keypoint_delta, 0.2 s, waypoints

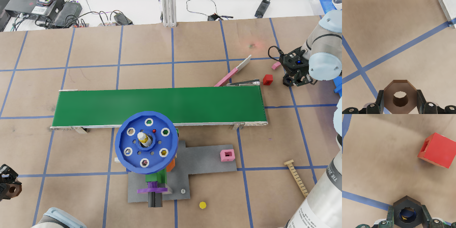R 448 791 492, 0 100 0, -35 0 94, 38. L -555 735 66, 0 100 0, -46 0 -89, 46. Camera 807, -4 91 41, 100 5 0

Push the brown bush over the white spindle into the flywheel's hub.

R500500500486500536513500465 L531448559516501544490500464
